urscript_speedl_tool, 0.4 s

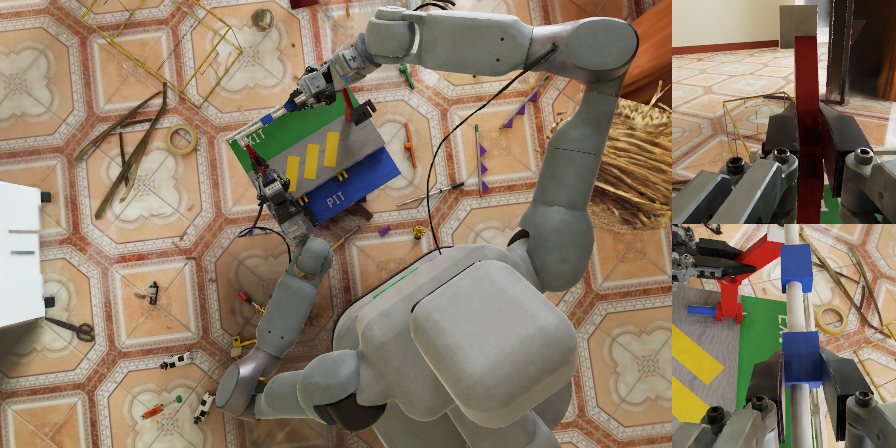R -104 1016 328, -71 66 -24, -51 -24 83, 20. L -205 1093 231, -51 -2 86, 86 1 51, 12. Camera 1533, 0 100 5, 100 0 0

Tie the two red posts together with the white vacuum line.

speedl(in_tool([0.001, -0.002, -0.002, -0.52, 0.00, -0.50]), a=5) # right
rq_move(255) # right
speedl(in_tool([0.000, 0.000, 0.000, 0.00, 0.00, 0.00]), a=5) # left
rq_move(230) # left
